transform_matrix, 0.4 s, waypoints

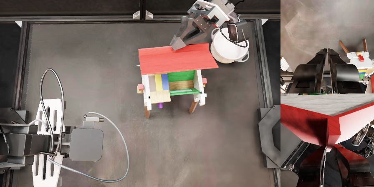R 216 -83 244, -63 65 -41, -59 -6 81, 10. L -3 140 241, 0 -30 -95, 100 0 0, 0. Camera 4 -1 705, 20 1 -98, -1 -100 -1
right matrix: -0.502 -0.589 -0.633 0.216 -0.754 -0.061 0.654 -0.083 -0.423 0.806 -0.413 0.244; gripper: 0.010
left matrix: 0.002 1.000 0.003 -0.003 0.954 -0.001 -0.300 0.140 -0.300 0.003 -0.954 0.241; gripper: 0.000

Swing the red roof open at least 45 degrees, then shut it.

right matrix: -0.547 -0.510 -0.664 0.226 -0.754 -0.044 0.655 -0.083 -0.364 0.859 -0.361 0.244; gripper: 0.000
left matrix: 0.002 1.000 0.003 -0.003 0.955 -0.001 -0.298 0.140 -0.298 0.003 -0.955 0.242
